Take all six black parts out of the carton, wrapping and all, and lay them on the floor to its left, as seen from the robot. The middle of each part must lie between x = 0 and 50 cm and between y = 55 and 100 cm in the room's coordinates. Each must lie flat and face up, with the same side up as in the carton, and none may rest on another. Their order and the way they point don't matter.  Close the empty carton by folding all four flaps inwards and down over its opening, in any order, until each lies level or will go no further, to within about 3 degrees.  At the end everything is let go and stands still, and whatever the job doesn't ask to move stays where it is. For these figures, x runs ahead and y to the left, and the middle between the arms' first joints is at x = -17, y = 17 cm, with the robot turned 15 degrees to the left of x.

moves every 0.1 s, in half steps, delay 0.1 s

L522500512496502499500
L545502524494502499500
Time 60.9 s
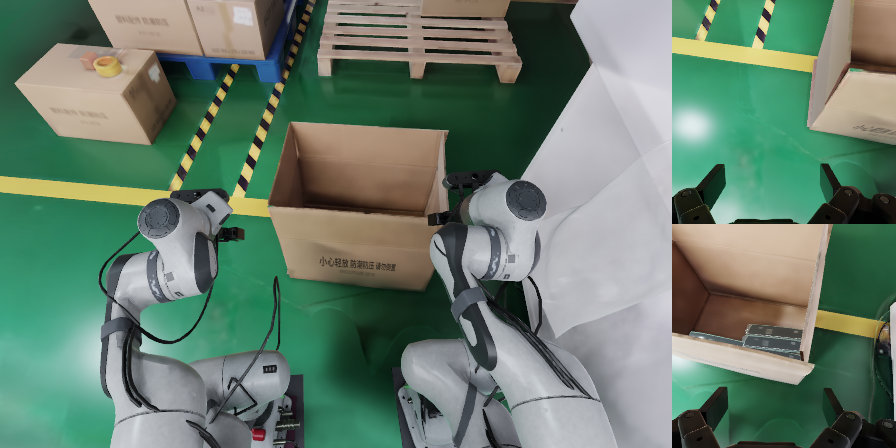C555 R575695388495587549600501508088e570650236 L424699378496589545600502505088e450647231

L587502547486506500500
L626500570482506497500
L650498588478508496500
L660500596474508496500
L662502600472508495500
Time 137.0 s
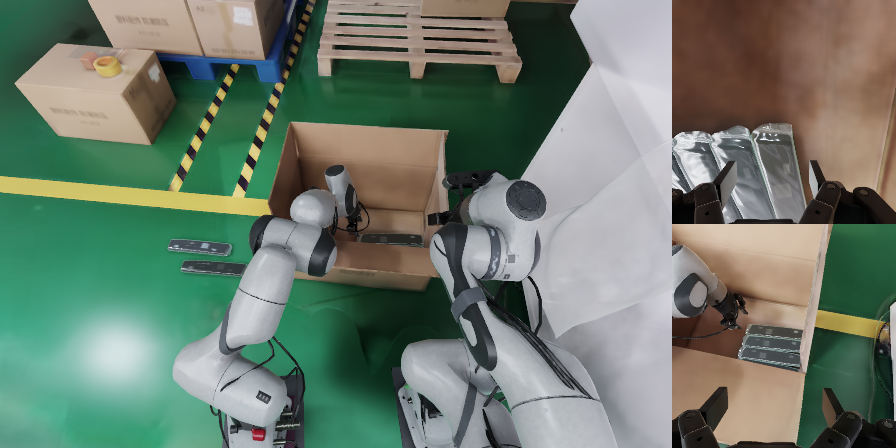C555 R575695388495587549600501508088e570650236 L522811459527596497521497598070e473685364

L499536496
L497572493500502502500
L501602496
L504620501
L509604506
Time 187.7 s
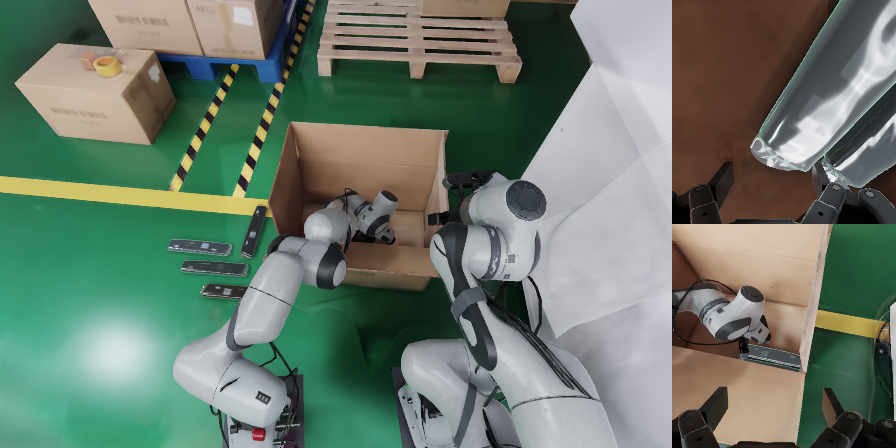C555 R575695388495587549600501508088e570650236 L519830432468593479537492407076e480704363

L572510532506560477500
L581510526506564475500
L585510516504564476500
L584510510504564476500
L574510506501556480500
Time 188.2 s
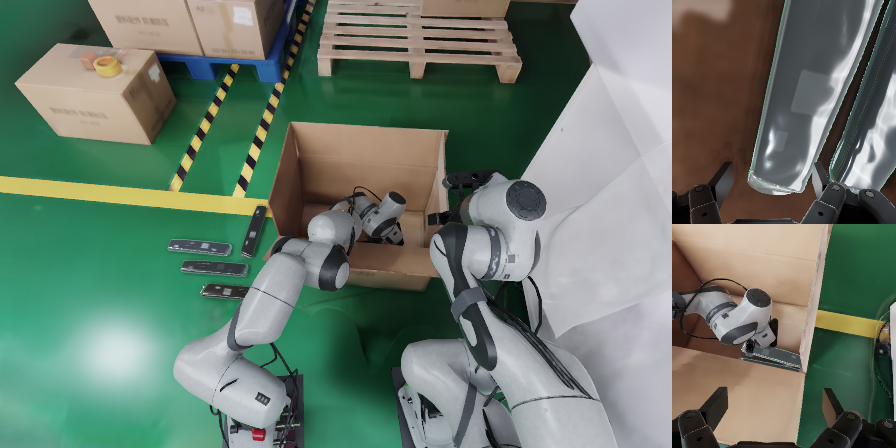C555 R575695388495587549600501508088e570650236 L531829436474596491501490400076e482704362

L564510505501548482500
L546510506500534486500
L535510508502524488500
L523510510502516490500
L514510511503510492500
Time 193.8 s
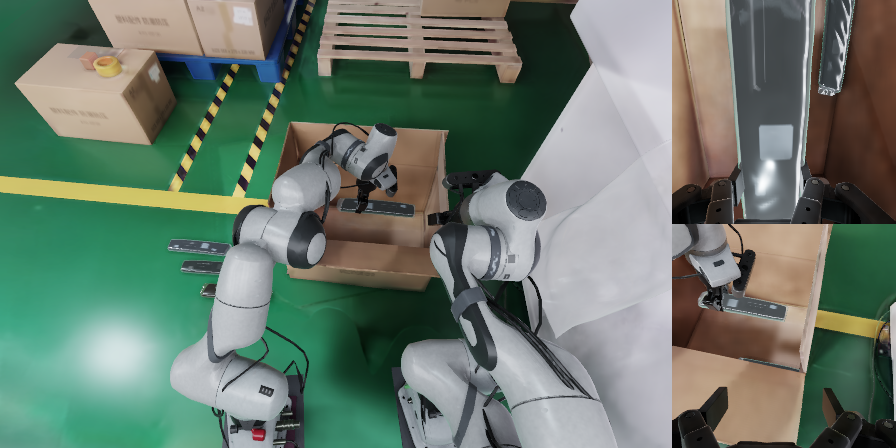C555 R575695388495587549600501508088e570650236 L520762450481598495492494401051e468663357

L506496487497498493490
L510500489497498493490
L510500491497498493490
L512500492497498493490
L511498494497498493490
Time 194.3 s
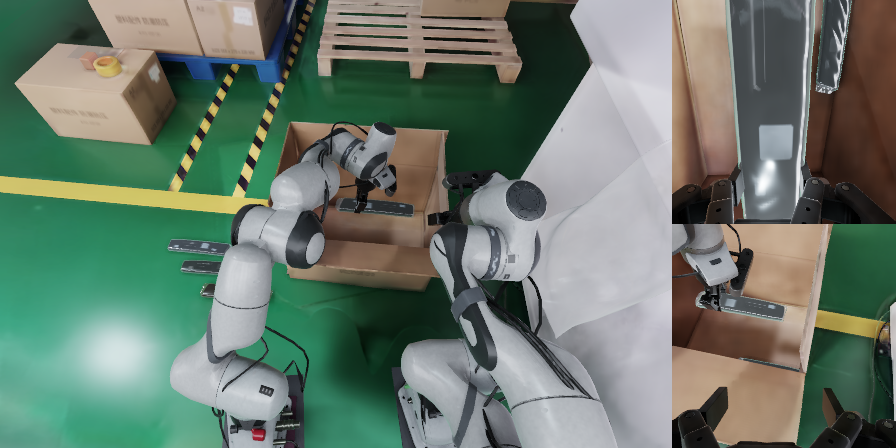C555 R575695388495587549600501508088e570650236 L519762449481598495492493401051e468662357

L509498495499498494490
L505498497
hold
hold
L503502505
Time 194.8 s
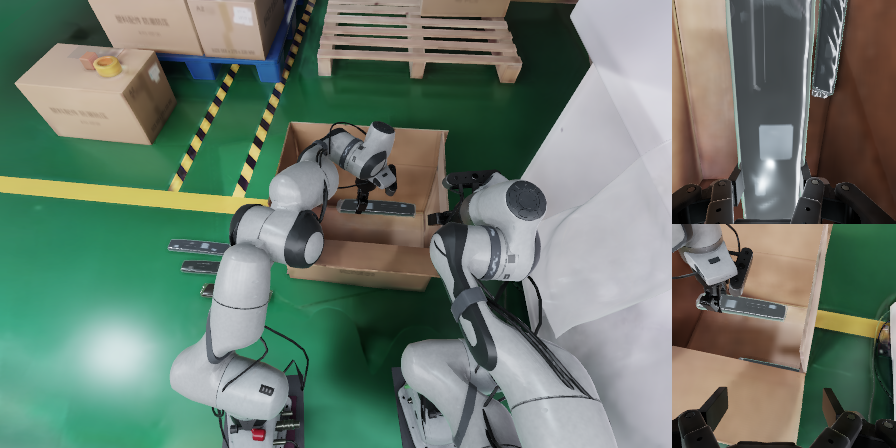C555 R575695388495587549600501508088e570650236 L520761448483598493493491401051e467662356

L505502505
L503504505
L502502502
hold
hold
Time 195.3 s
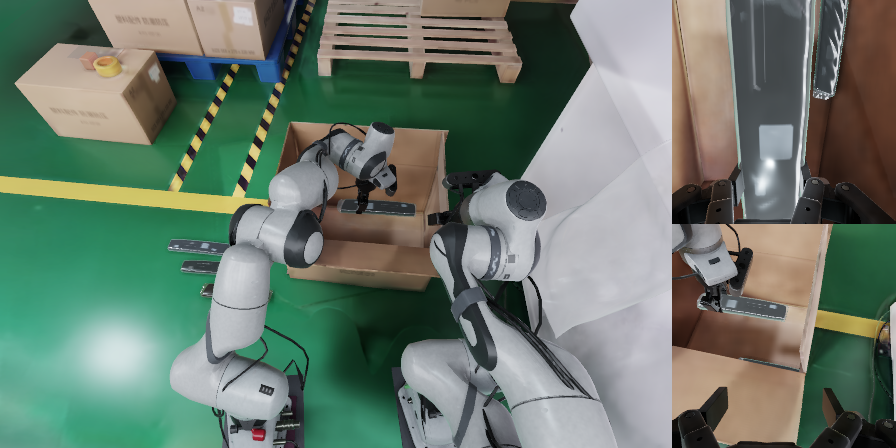C555 R575695388495587549600501508088e570650236 L520761448484598494493492401051e467661356

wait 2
L489472502500496500490
L479444503500492500490
L460392497500484500490
L443352490498476502490
L430324482495472503490
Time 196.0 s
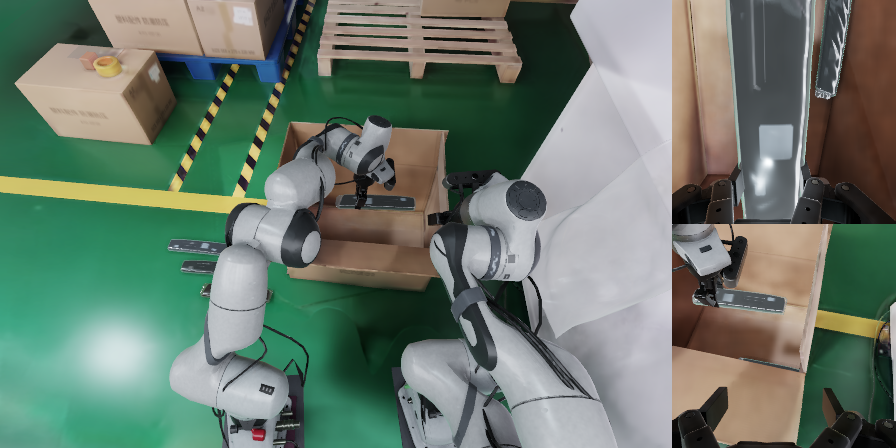C555 R575695388495587549600501508088e570650236 L518754450486599494497494400051e465658355

L426314480495470503490
L428314480495470503490
L432320483495470503490
L430328484495466503490
L425334486495464503490
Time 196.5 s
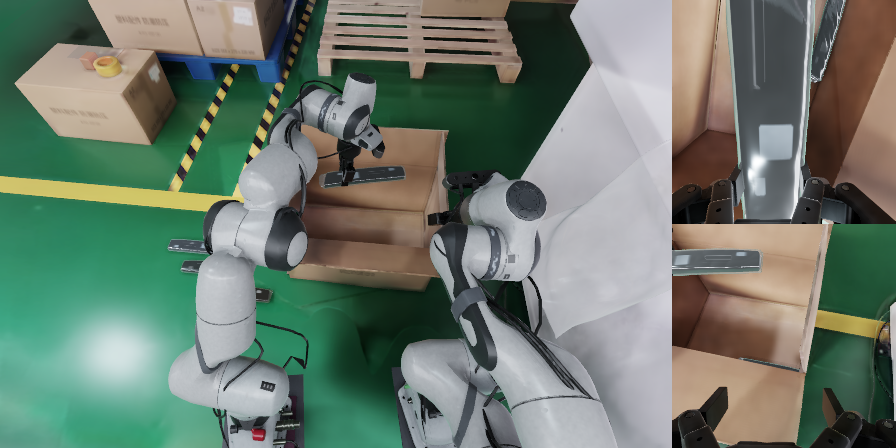C555 R575695388495587549600501508088e570650236 L504719448486599492515494401051e459646347

L403352484496454501490
L385368485496444501490
L357402480496432499490
L339430479496424499490
L330462474496420499490
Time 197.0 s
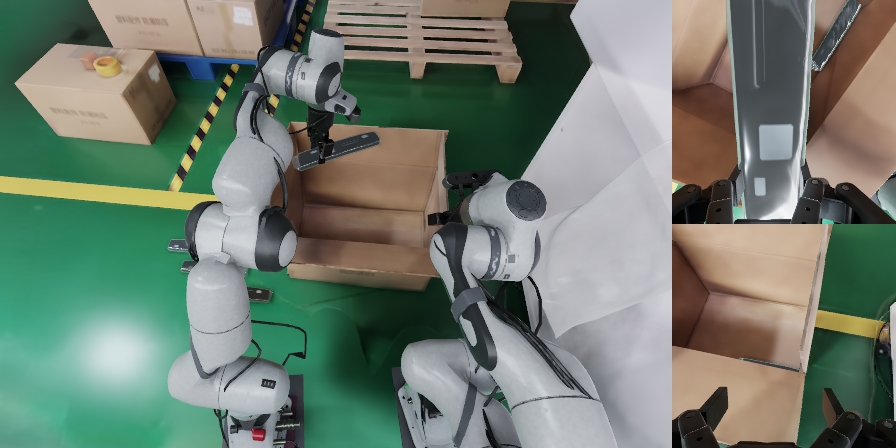C555 R575695388495587549600501508088e570650236 L484692445489599488546494412051e454641343

L325486467494418499490
L326502461494416501490
L330508460494416501490
L336528463498418502490
L343546468500420500490
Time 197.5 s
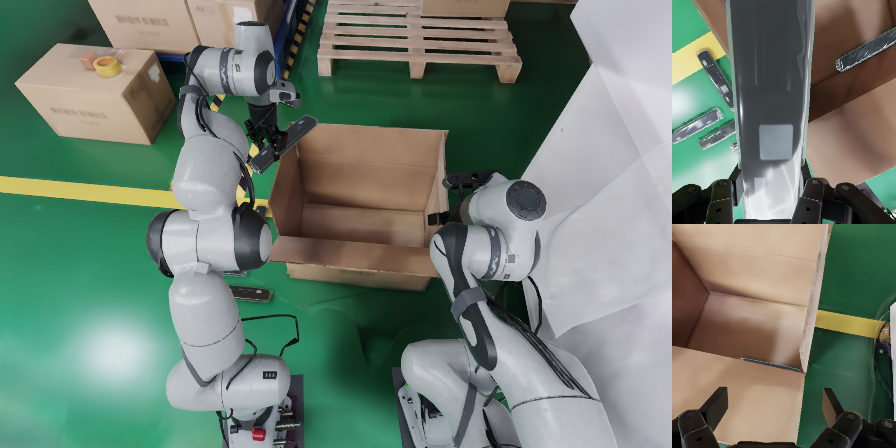C555 R575695388495587549600501508088e570650236 L448689442498598482585493447051e443636337

L368590474500432500490
L390624478500444500490
L434658485500462500490
L467678489500476502490
L493686493500488502490
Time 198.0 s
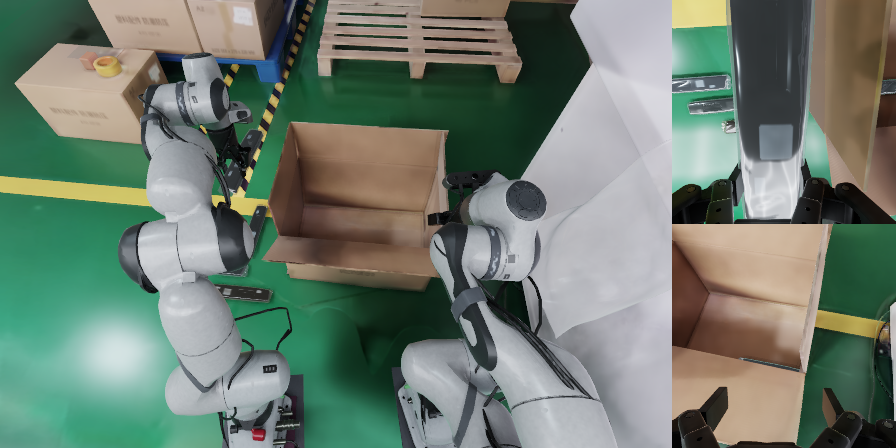C555 R575695388495587549600501508088e570650236 L423708438505598482598492483051e436633332

L503686496
L504686501
L499686506
L498688510
L496688513
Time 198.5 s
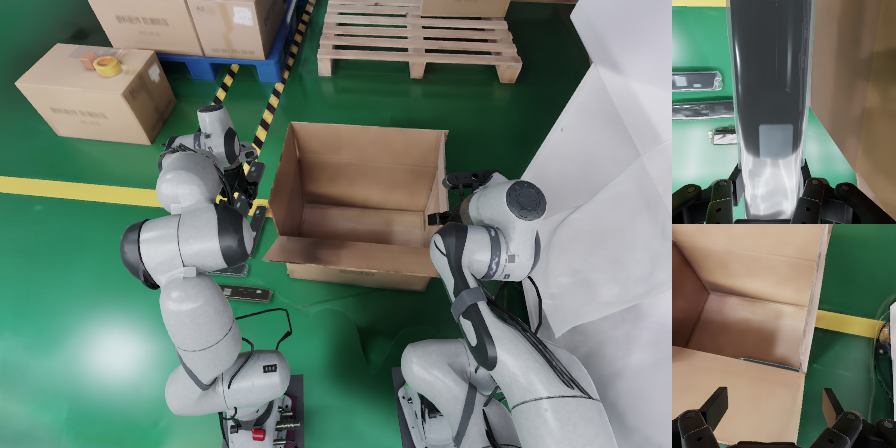C555 R575695388495587549600501508088e570650236 L421744436505598482599493487051e435635336

L497690516
L499690518
L503692519
L507692519
L511694520
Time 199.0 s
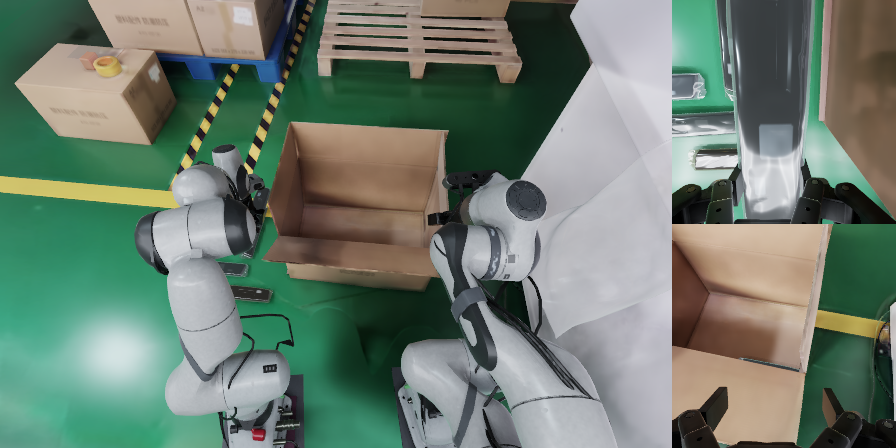C555 R575695388495587549600501508088e570650236 L421778434505598482599493488051e433645347

L517696521
L520688524
L526680529
L525660533
L525646533
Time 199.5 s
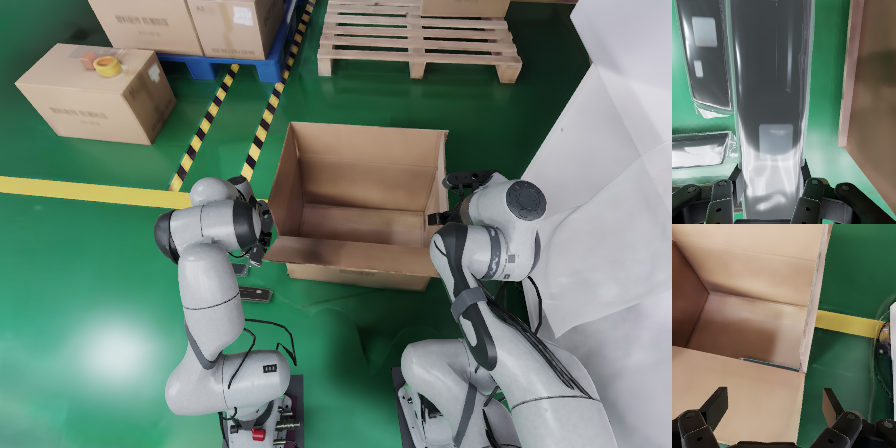C555 R575695388495587549600501508088e570650236 L422811432505598482599493488051e431662360

L523620534
L521602534
L519578534
L515562531
L513548529
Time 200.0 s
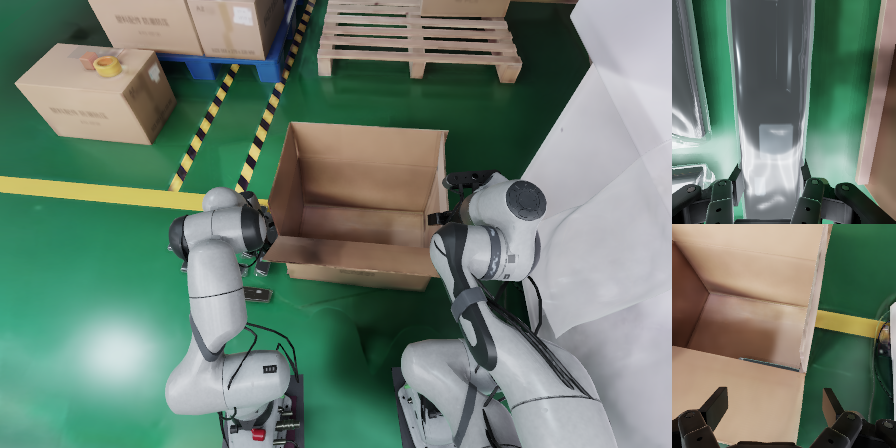C555 R575695388495587549600501508088e570650236 L424830433505598482599493488051e431675366

L514538525
L514530523
L514524523
L513520520
L513520520
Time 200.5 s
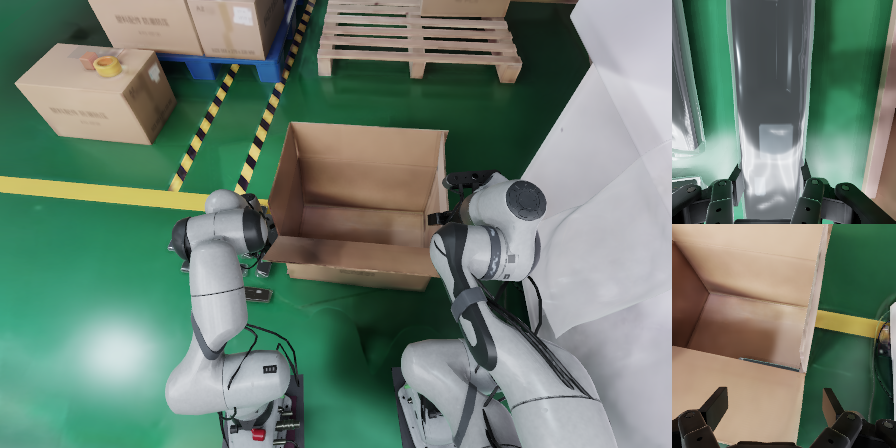C555 R575695388495587549600501508088e570650236 L425833434505598482599493488051e431679368

L513520518
L513520518
L512518516
L508514512
L501506506
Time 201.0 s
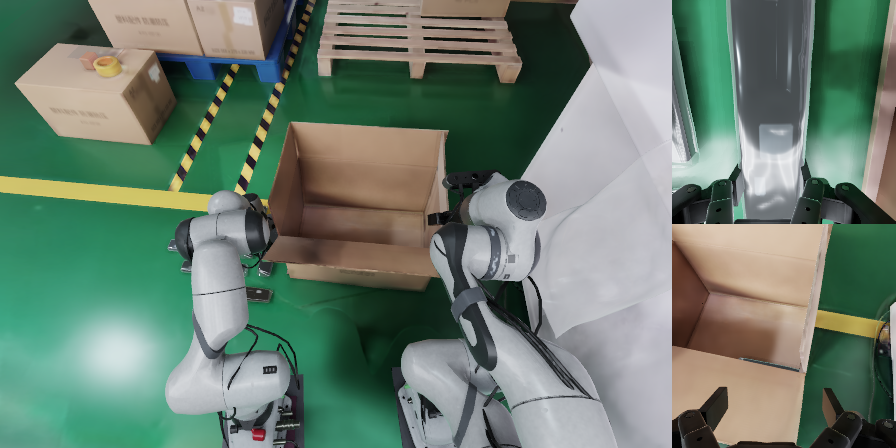C555 R575695388495587549600501508088e570650236 L426835436505598483599493487051e432681368

L496500501
L494498497
L495496495
L497496493
L499496494
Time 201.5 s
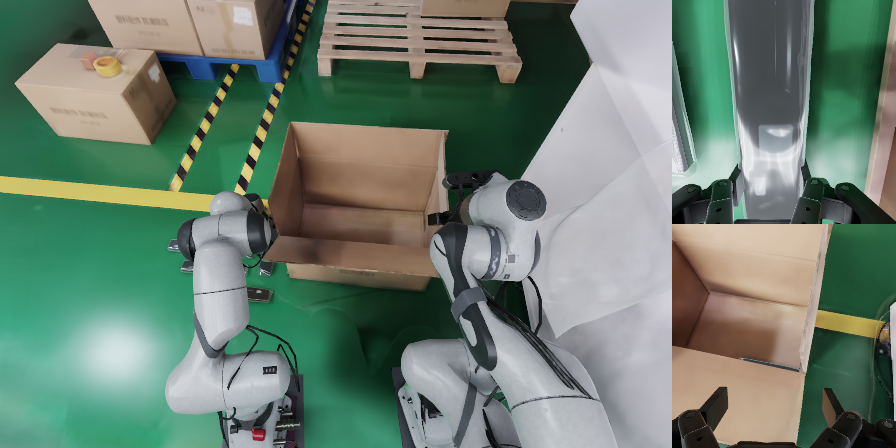C555 R575695388495587549600501508088e570650236 L426836437504599483599493487051e432682369

L499496494
L501496494
L501496494
L501496494
L501496496
L501496496
L500496498
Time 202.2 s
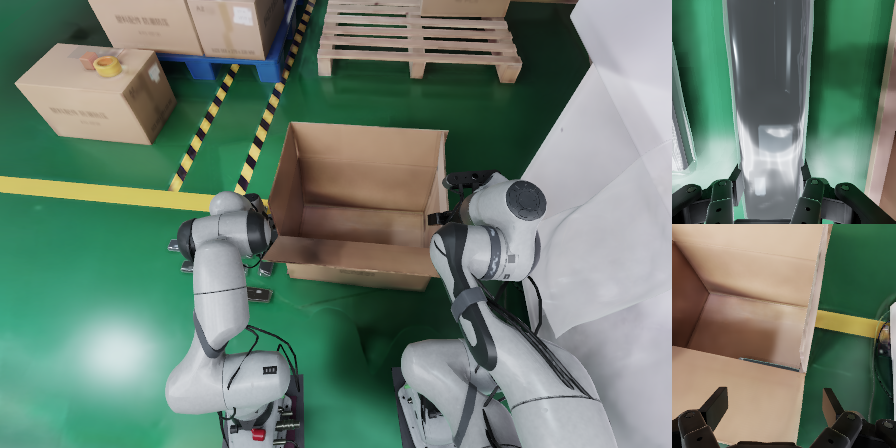C555 R575695388495587549600501508088e570650236 L426836436505598483599493487051e432682369

L500496498
L500496498
L500496500
hold
L500494500500500500525
L500492500500500500525
L500480500500500500525
L500468500500500500519
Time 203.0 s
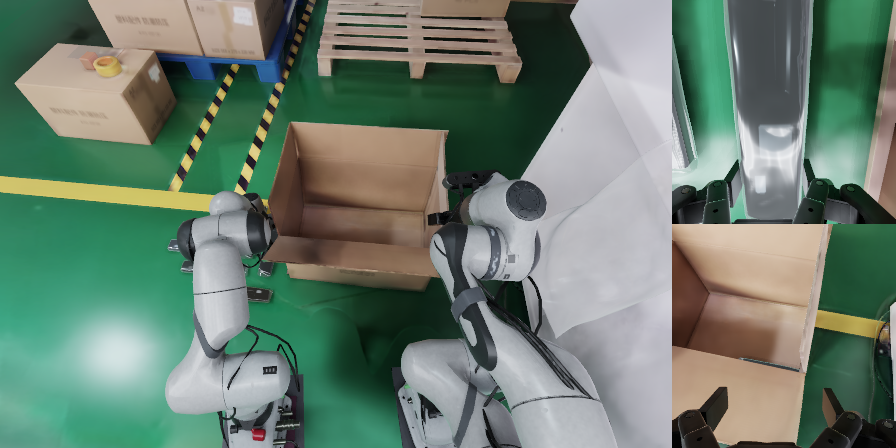C555 R575695388495587549600501508088e570650236 L426835437505598482599493487061e432681369

L500432498500500500510
L501402494
L501352492
L502312488
L503286484
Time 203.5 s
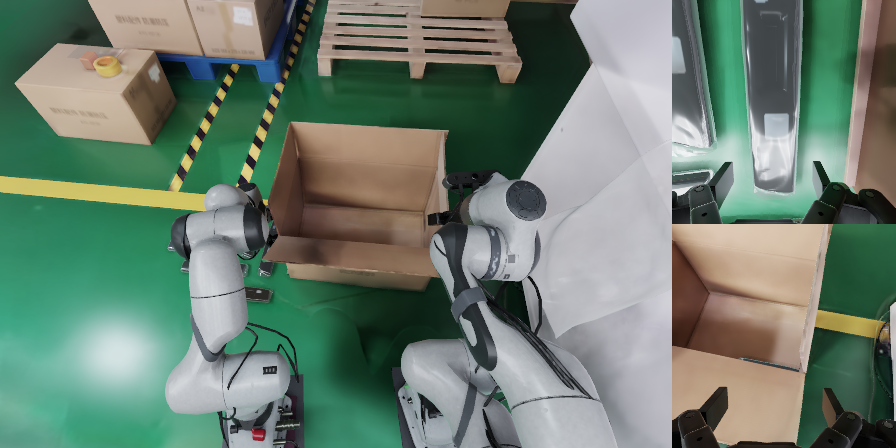C555 R575695388495587549600501508088e570650236 L426820439505598482599493487076e433671365

L503276480500498500500
L504278478498494502500
L506284477498492502500
L505290481497490504500
L507294485497488504500
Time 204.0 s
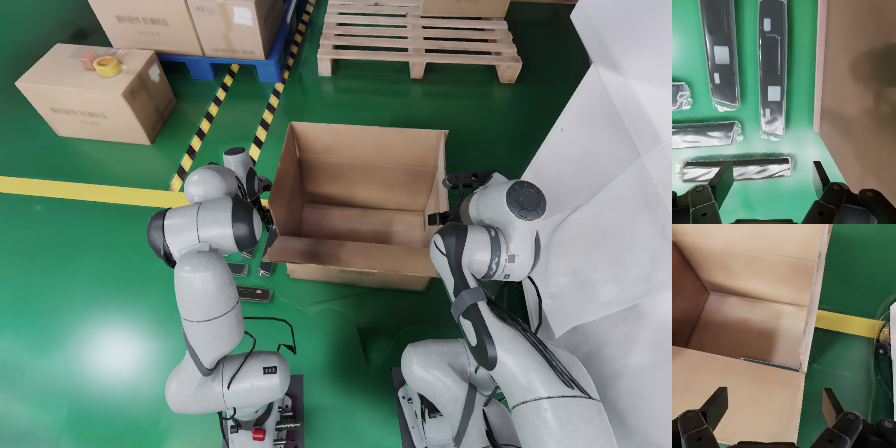C555 R575695388495587549600501508088e570650236 L426778438505598481599493489076e435648350

L506296489497486504500
L505296495495484503500
L504296503495482505500
L503298509495482505500
L524304516495480505500
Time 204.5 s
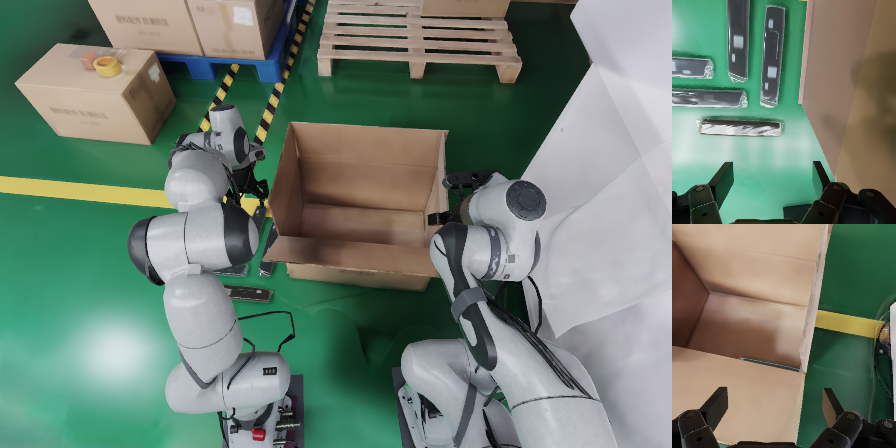C555 R575695388495587549600501508088e570650236 L429737435505597478600494497076e437635336

L543312523495478505500
L590342533493476507500
L627370541493474507500
L664420550491474507500
L685462557491474507500
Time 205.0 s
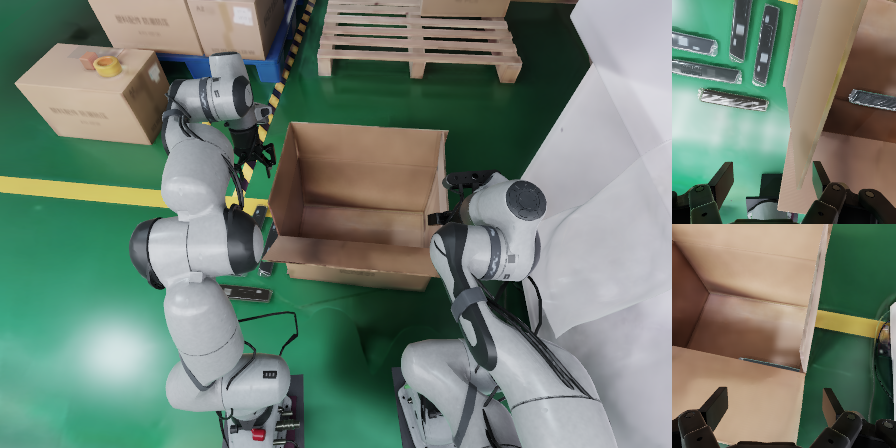C555 R575695388495587549600501508088e570650236 L444701434506596474599497510076e441633333

L694500565491474505500
L696520567491474505500
L694540567491474505500
L692552564491472503500
L679586560491474503500
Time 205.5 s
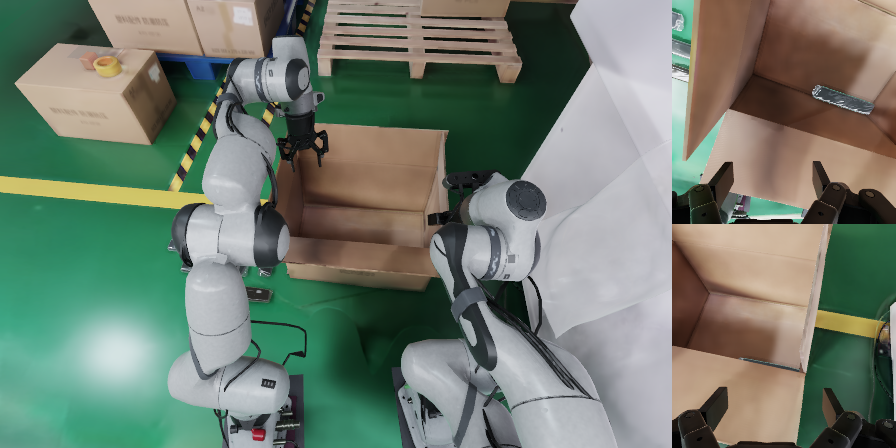C555 R575695388495587549600501508088e570650236 L483698437507595468597501523076e452643344

L665618554494474501500
L634658545494476501500e549590559
L610686536496476499500
L582704532500478498500
L563714521500480498500
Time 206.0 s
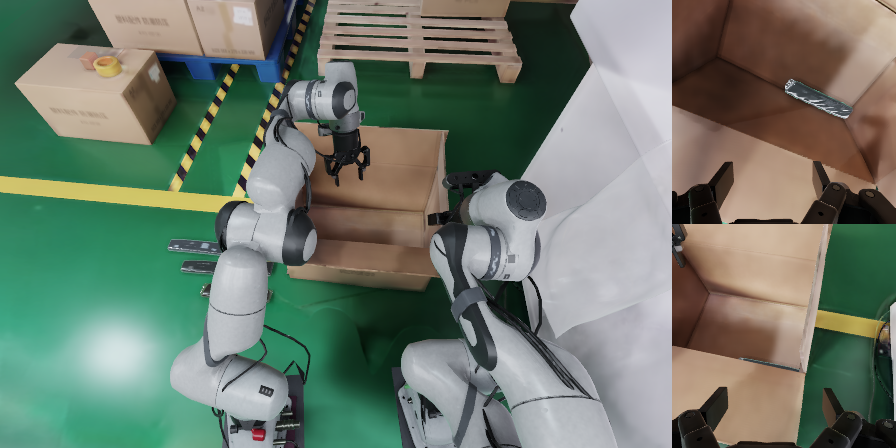C555 R575695388495587549600501508088e570650236 L513720439509592463594505534076e463657355

L551718509500482498500
L548720502502484498500
L547720498502484498500
L547722496502486498500
L540722488502486498500
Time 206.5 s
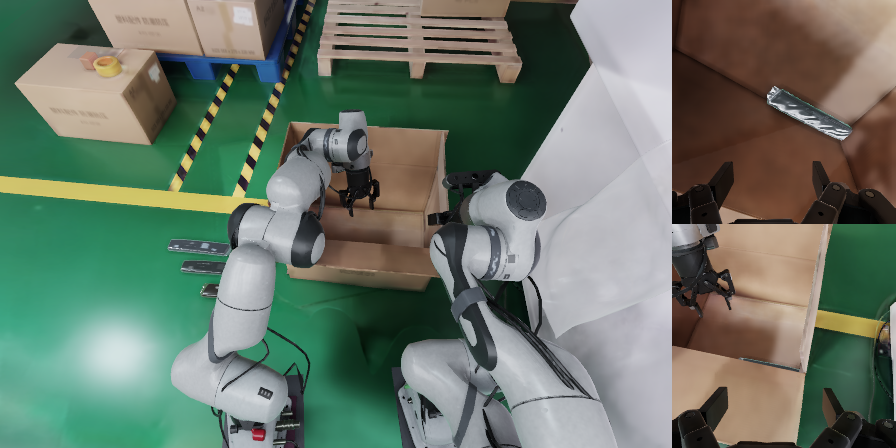C555 R575695388495587549600501508088e570650236 L523758437512591461591506540076e468664358

L531724483504488499500
L518710477504490499500
L509692473504492499500
L502660478507492497500
L498632486507494497500
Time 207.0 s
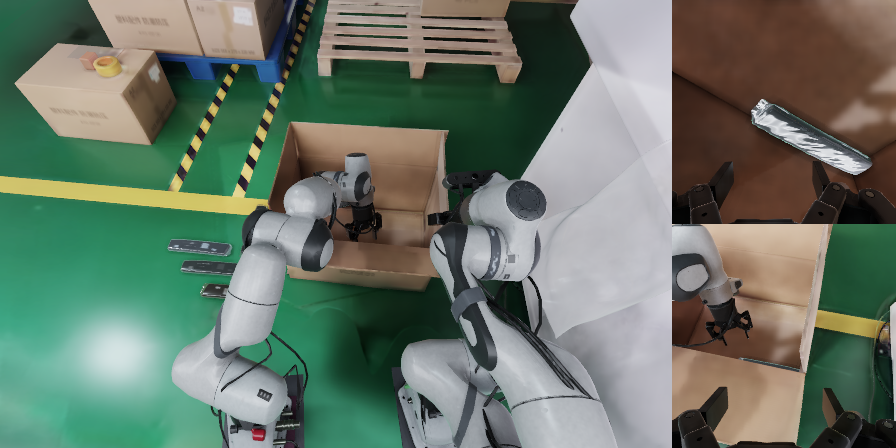C555 R575695388495587549600501508088e570650236 L528795429512591459590508544076e472675361

L499600494507496495500
L500578500507498495500
L501558506507498495500
L502546511507500495500
L504534515509500495500
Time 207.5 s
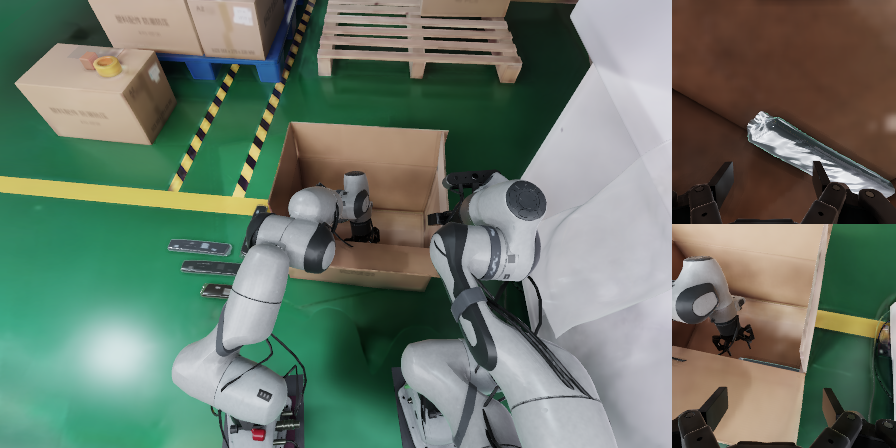C555 R575695388495587549600501508088e570650236 L527809424512590459589508545076e473679363

L505528517509500495500
L505526517507500495500
L503524517507500495500
L503524517507500495500
L501524516507500495500
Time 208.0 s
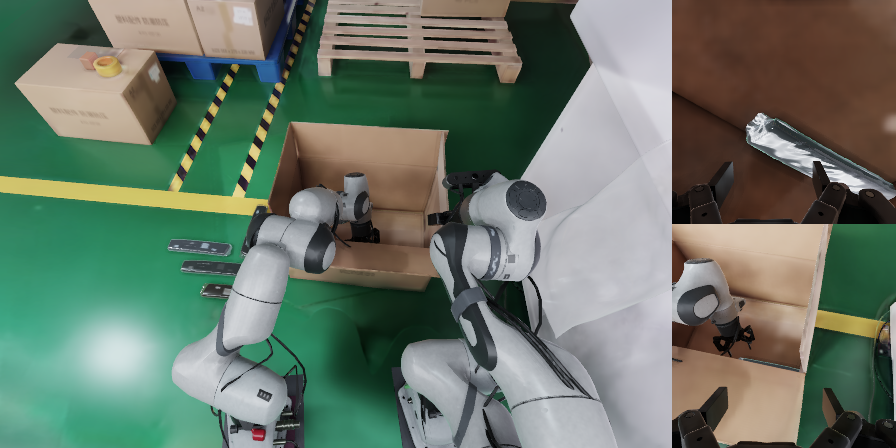C555 R575695388495587549600501508088e570650236 L527810424512591460589508545076e473680363

L502522512505498495500
L501518508
L501510506
L499502504
L499496504
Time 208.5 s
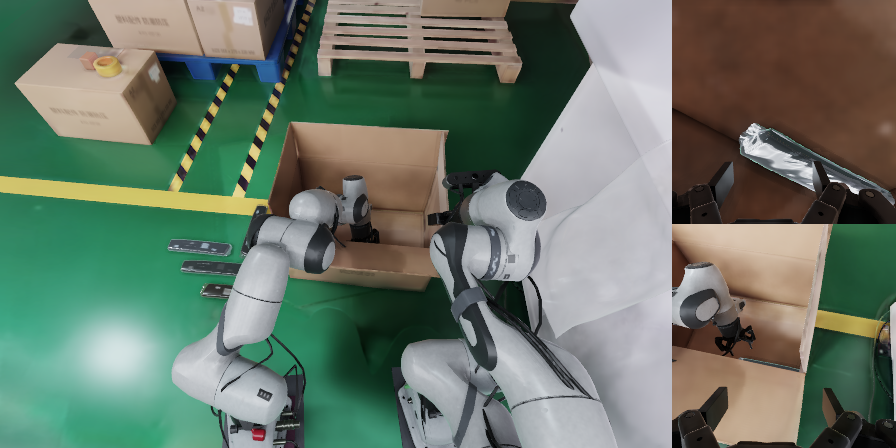C555 R575695388495587549600501508088e570650236 L527814426514592462589505546076e472682363

L502494502
L502496500
L502496500
L502496500
L500496500
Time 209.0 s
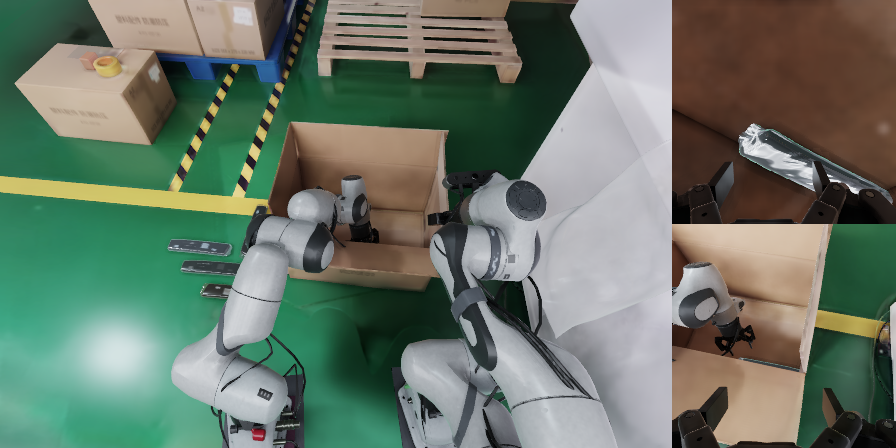C555 R575695388495587549600501508088e570650236 L527814426515591462589504546076e472682364

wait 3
L512542490500500502512
L523586482500500502512
L526620476500500502510
L528642478
L526616488
